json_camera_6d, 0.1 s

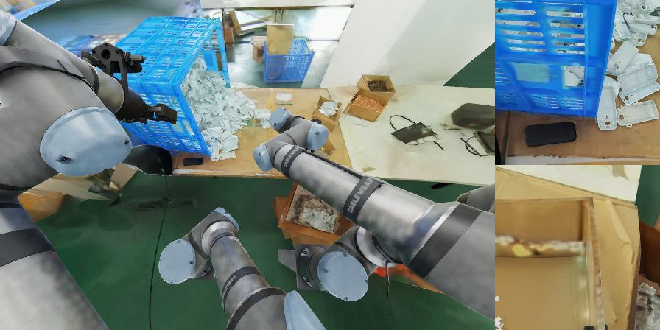R 315 -59 709, 67 33 67, 18 80 -57, 4. L -263 -133 447, 3 -2 100, 100 3 -3, 87. Camera 758, -3 -48 -88
{"right": {"position": [0.315, -0.059, 0.709], "rotation": [0.720, -0.504, -0.478, 0.178, 0.799, -0.574], "gripper": 0.004}, "left": {"position": [-0.263, -0.133, 0.447], "rotation": [0.029, -0.999, -0.021, 0.999, 0.029, -0.032], "gripper": 0.087}}

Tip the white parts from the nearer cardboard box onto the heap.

{"right": {"position": [0.232, -0.088, 0.673], "rotation": [0.838, -0.399, -0.373, 0.030, 0.715, -0.698], "gripper": 0.000}, "left": {"position": [-0.263, -0.133, 0.447], "rotation": [0.029, -0.999, -0.021, 0.999, 0.029, -0.032], "gripper": 0.087}}
